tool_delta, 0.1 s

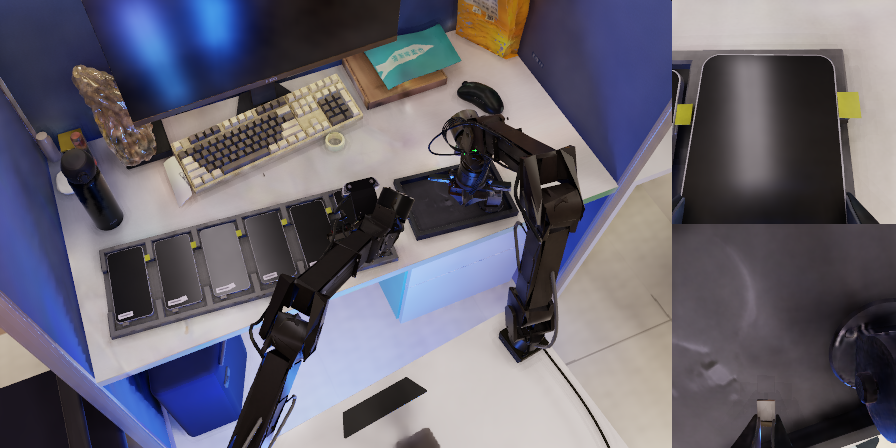R 269 1169 759, 1 100 2, 98 0 -18, 7. L 44 1168 712, -19 72 67, 96 0 27, 76. Camera 1209, -1 86 52, 100 1 0

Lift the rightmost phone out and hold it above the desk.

R500499495501500500493 L510500493501503499486
